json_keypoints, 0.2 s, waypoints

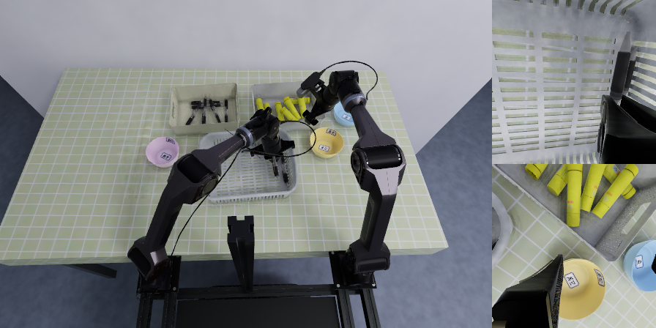R 488 -222 135, 32 4 -95, 67 -72 19, 99. L 351 -68 50, 3 -15 -99, 12 -98 15, 9. Camera -138 14 894, 48 2 -87, 0 -100 -2
{"right": {"points": [449.3, -226.9, 249.1, 448.1, -179.1, 124.0, 527.5, -264.6, 147.0]}, "left": {"points": [347.2, -50.3, 168.3, 353.1, -82.5, 52.0, 349.5, -54.1, 47.5]}}

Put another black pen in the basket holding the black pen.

{"right": {"points": [449.2, -227.0, 249.0, 447.6, -178.9, 123.8, 527.6, -265.0, 147.1]}, "left": {"points": [337.3, -41.5, 210.7, 350.9, -74.1, 95.5, 348.5, -54.0, 91.4]}}
